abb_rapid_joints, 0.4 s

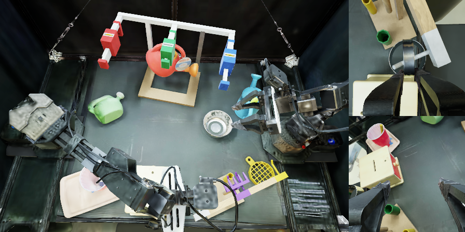R joints 28 -47 39 -37 49 67, -49 -174 318, 4 86 -51, 91 -24 -33, 62. L joints -32 31 -40 16 76 -39, -265 -45 228, 2 -48 -88, -100 -7 1, 13. Camera -317 -1 840, 45 -1 -89, 2 -100 2
T_ROB_R: MoveAbsJ [27.9,-47.4,39.3,-37.1,48.6,67.2], vmax, fine, tool0;
T_ROB_R: g_MoveTo 61.6;
T_ROB_L: MoveAbsJ [-32.4,30.8,-40.4,16.4,75.7,-38.7], vmax, fine, tool0;
T_ROB_L: g_MoveTo 12.6;

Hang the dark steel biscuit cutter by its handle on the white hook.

T_ROB_L: MoveAbsJ [-32.6,30.6,-40.1,16.8,75.4,-38.9], vmax, fine, tool0;
T_ROB_L: g_MoveTo 28.1;
